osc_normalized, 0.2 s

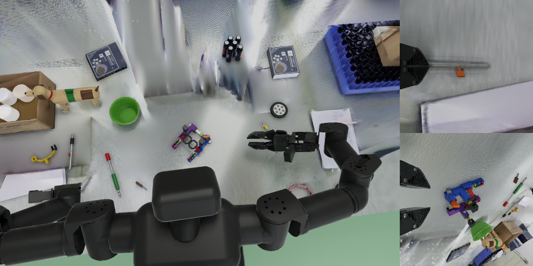R 339 -273 138, 18 87 -46, 73 20 65, 30. L 123 589 33, -4 49 -87, 99 11 2, 0. Camera 43 -41 1224, 30 -1 -96, -4 -100 -1

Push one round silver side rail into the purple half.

[0.000, 0.000, 0.000, 0.000, 0.000, 0.000, 0.43, 0.008, -0.014, 0.043, 0.006, -0.002, 0.003, 0.41]
